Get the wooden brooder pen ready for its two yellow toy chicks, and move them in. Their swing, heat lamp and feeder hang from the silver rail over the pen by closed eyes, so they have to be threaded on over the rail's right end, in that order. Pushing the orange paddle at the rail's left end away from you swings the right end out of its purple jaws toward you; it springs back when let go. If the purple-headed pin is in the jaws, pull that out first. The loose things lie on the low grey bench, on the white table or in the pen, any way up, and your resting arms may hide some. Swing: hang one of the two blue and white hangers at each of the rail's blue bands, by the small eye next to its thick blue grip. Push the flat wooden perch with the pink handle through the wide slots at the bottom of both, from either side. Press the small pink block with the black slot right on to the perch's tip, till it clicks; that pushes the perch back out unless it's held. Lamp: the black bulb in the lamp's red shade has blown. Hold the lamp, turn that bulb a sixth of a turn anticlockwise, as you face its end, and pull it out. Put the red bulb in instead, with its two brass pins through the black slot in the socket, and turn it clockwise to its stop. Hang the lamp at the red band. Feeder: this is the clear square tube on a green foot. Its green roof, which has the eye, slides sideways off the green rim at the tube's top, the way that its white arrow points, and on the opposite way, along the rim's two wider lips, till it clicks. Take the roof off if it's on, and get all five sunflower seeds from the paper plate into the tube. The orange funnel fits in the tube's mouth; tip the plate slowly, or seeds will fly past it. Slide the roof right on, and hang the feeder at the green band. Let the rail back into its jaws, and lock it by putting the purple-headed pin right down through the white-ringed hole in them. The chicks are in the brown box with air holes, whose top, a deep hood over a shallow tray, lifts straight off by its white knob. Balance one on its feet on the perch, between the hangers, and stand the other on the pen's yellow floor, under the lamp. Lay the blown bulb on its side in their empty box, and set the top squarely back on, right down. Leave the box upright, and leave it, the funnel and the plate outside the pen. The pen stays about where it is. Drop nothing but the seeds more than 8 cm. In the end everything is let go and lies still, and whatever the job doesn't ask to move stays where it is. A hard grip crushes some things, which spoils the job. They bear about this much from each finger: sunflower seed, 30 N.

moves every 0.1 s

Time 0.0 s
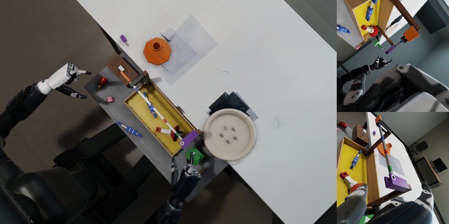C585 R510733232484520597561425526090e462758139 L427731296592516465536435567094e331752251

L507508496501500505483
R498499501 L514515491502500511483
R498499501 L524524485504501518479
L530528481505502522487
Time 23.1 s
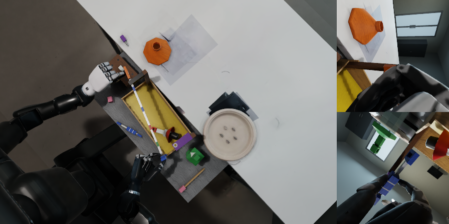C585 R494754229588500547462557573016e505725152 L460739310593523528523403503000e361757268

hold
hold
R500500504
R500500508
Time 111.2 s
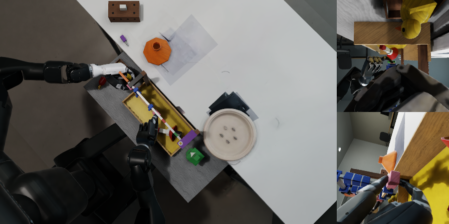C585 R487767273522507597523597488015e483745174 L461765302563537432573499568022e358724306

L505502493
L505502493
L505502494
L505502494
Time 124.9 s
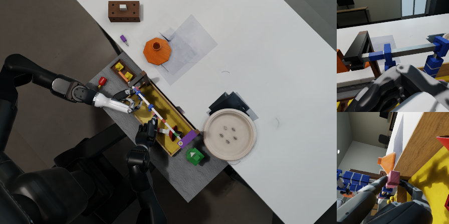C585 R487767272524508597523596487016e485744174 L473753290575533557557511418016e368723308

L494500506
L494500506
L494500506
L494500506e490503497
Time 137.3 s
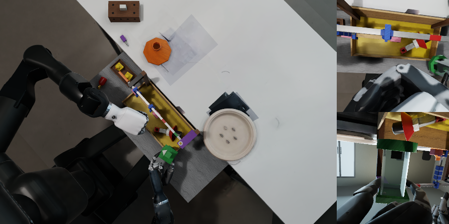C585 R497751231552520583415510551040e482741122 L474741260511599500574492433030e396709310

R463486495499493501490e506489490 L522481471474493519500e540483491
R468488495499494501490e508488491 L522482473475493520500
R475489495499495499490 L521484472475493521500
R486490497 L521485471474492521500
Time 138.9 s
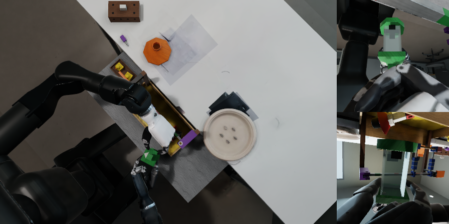C585 R483746230544522587410510543040e486736119 L487729237464561430589500454031e421709297

hold
L497506494
L494512489
L492512487
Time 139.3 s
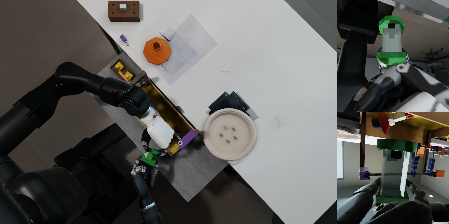C585 R483746230544522587410510543040e486736119 L486731235464560429589500455031e420711297

L492511488
L495507492500500500496
L497506494
L499504497500500499491
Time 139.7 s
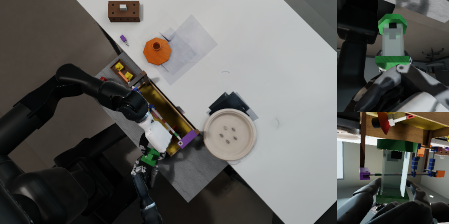C585 R483746230544522587410510543040e486736119 L484734232464560428589500455029e419713296

L500502499500500499492
hold
hold
hold
hold
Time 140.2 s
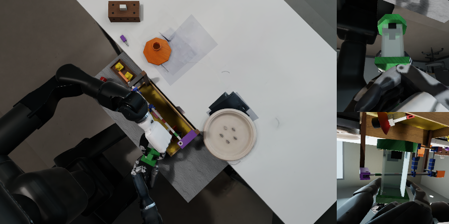C585 R483746230544522587410510543040e486736119 L485734232465560428589499455024e419714296

L500500500500500500479
L500500500500500500479
L500500500500500500489
L500500500500500500489
L500500500500500500489
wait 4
L496500502
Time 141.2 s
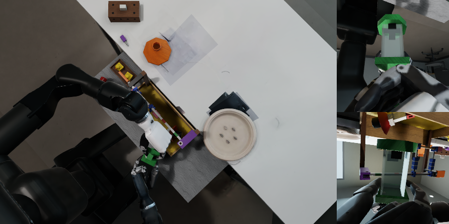C585 R483746230544522587410510543040e486736119 L485734231465560428589499455016e419714296

L493499505
L491499505
L491499506
L490500506
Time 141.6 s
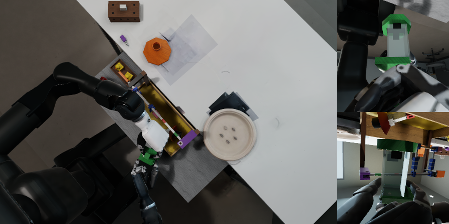C585 R483746230544522587410510543040e486736119 L482734233465561429589498455016e417714298

L490500506
L494500504
L497500502
hold
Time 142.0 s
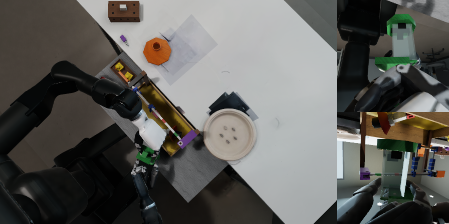C585 R483746230544522587410510543040e486736119 L480734234465561429589498455016e415714299

hold
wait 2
L492500504
L486500507
L482501509
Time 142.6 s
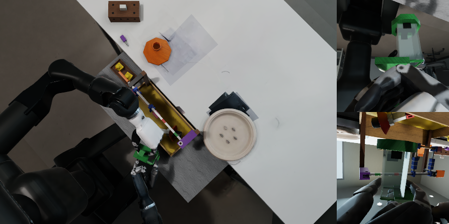C585 R483746230544522587410509543040e486736119 L477734235465561429589498455016e412714301

L481501510
L483502509
L487501507
L493500504
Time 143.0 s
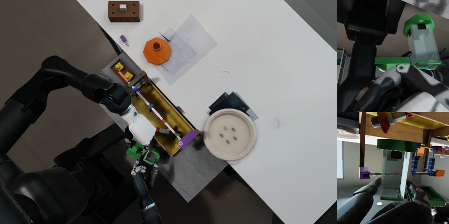C585 R483746230544522587410509543040e486736119 L471734238465561429589499455016e407715304

L498500502
hold
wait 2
R510503495500501502490
R520505491501501503490
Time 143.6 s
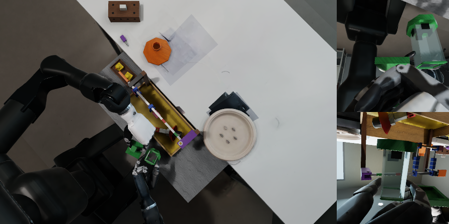C585 R485746229544521587410507544040e486735118 L470734238465561429589499455016e406715304

R534510484502502503490
R542517480501502503490
R546527483500504500490
R546532487500504497490
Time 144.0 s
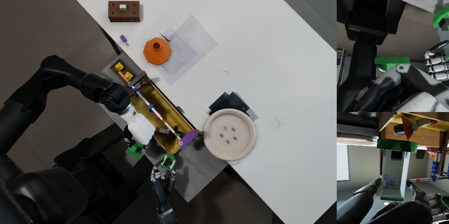C585 R502753223547520586412505547040e487733116 L470734238465561429589499455016e406715304

R540531491500503496490
R535529493500503496490
R532524496501502496490
R531524496500502496490e494517520
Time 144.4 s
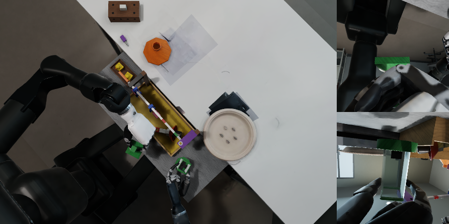C585 R517764218551518584414510550040e486736120 L470734238465561429589499455016e406715304

R520521499500502497490e492518518
R505521502
R495518504
R497514503
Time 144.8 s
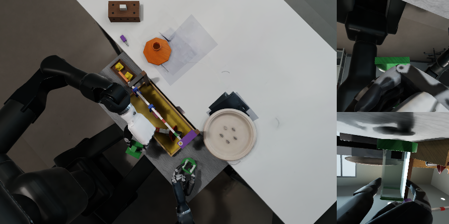C585 R521772218553517583415511552040e484741125 L470734238465561429589499455016e406715304

R498509503
R497507503
R497503503e495507505
R497501502e495505504
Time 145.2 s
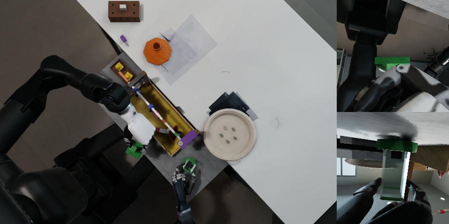C585 R521773218554516583416512552040e483743127 L470734238465561429589499455016e406715304

R496502501
R495503501
R496502500
R497502500500498500514
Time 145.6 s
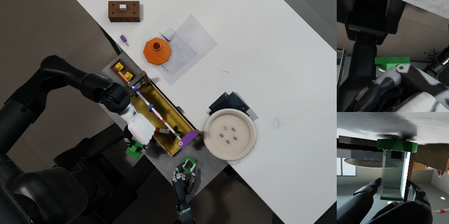C585 R520773219553516583415511552040e483743127 L470734238465561429589499455016e406715304

R497501500500499500508
R500500501500500500507
hold
hold
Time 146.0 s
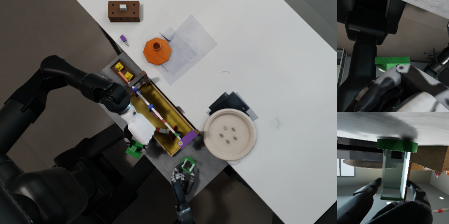C585 R520774218552517584415511551040e482743127 L470734238465561429589499455016e406715304

hold
R500500500500500500522
R500500500500500500522
R500500500500500500512
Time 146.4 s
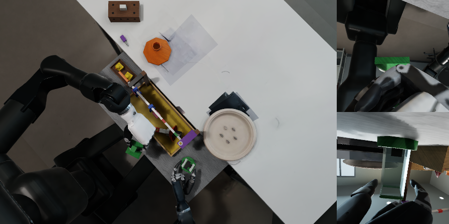C585 R520774218552517584415511551059e482743127 L470734238465561429589499455016e406715304

hold
hold
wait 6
R496498491
R491496482
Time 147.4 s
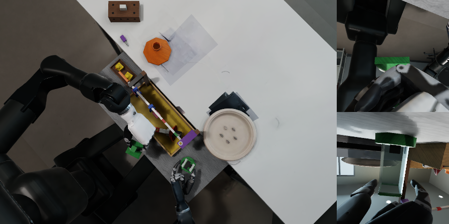C585 R519772218551515584414511550060e482743126 L470734238465561429589499455016e406715304

R488497475
R487499471
R490494475497504504494
R494490479496507508494
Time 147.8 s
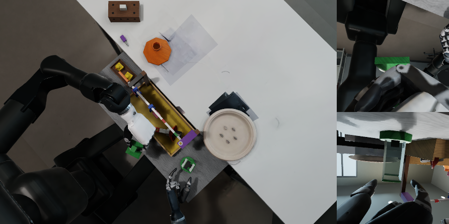C585 R515769210554518582416509553059e479740117 L470734238465561429589499455016e406715304

R505480493493513515476e495489478
R515473506490518520477e505488488
R518473519490519522482
R522479526490520521492
